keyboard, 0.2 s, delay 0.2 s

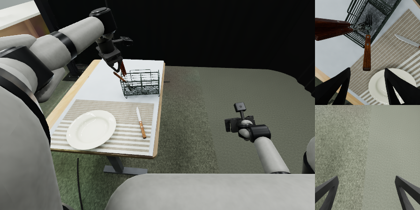R 419 619 472, 13 67 73, 98 -20 1, 89. L -197 342 575, 6 98 17, 61 10 -79, 53. Base. Camera 568, 0 72 70, 100 0 0

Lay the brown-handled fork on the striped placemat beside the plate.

L> d7 f16 w1 l1 x20
